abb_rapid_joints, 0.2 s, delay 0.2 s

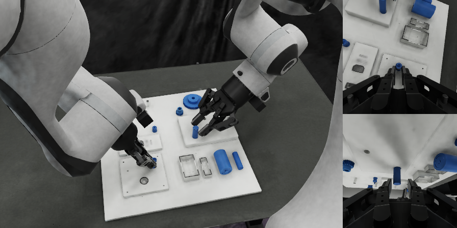R joints 1 24 -11 -130 55 113 -20, 441 -181 66, -19 74 -65, -97 -24 1, 32. L joints -30 15 -3 -145 -73 156 63, 369 -26 48, -5 -45 -89, -95 -25 18, 11. Camera -107 9 720, 67 -13 -73, -19 -98 0
T_ROB_R: MoveAbsJ [1.2,24.2,-11.2,-130.0,54.6,113.3,-19.9], vmax, fine, tool0;
T_ROB_R: g_MoveTo 32.2;
T_ROB_L: MoveAbsJ [-29.9,14.5,-3.4,-144.9,-72.5,155.7,62.8], vmax, fine, tool0;
T_ROB_L: g_MoveTo 11.4;

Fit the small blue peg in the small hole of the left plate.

T_ROB_R: MoveAbsJ [1.0,25.5,-11.1,-128.9,55.3,113.2,-20.7], vmax, fine, tool0;
T_ROB_L: MoveAbsJ [-29.8,15.2,-3.4,-144.3,-72.5,155.8,62.8], vmax, fine, tool0;
T_ROB_L: g_MoveTo 0.1;
